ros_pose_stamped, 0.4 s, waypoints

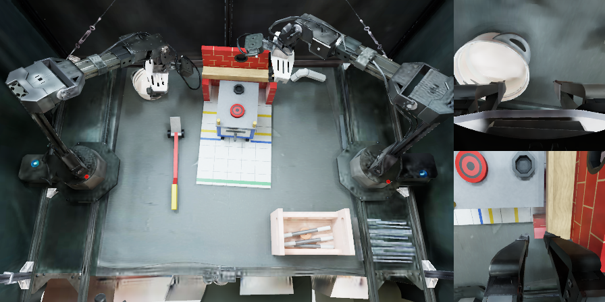R 257 -130 185, 0 23 -97, 100 -9 -2, 18. L 271 260 89, -5 27 -96, -98 -19 0, 62. Camera -256 16 965, 33 -1 -95, -1 -100 1
right_pose: {position: {x: 0.2571, y: -0.1300, z: 0.1850}, orientation: {x: -0.734, y: -0.670, z: -0.076, w: 0.085}}
right_gripper: {position: 0.0178}
left_pose: {position: {x: 0.2705, y: 0.2601, z: 0.0890}, orientation: {x: -0.765, y: 0.628, z: 0.109, w: 0.089}}
left_gripper: {position: 0.0621}

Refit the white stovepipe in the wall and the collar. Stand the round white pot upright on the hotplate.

right_pose: {position: {x: 0.2906, y: -0.2344, z: 0.1565}, orientation: {x: -0.732, y: -0.677, z: -0.042, w: 0.058}}
right_gripper: {position: 0.0189}
left_pose: {position: {x: 0.2646, y: 0.2487, z: 0.0921}, orientation: {x: -0.753, y: 0.645, z: 0.100, w: 0.087}}
left_gripper: {position: 0.0625}
